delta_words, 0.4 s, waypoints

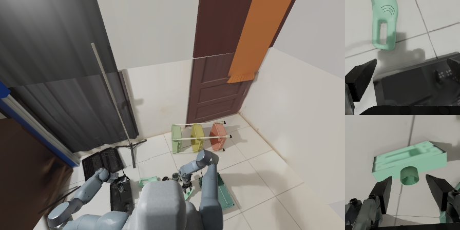R 160 1462 400, 15 94 -30, 87 1 49, 52. L -383 1348 425, 51 86 3, 6 0 -100, 97. Camera 1550, 1 72 70, 100 -1 0

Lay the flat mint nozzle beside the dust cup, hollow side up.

R right 3 down 9 near 4 tipaway 0 open 1 L left 1 ccw 1
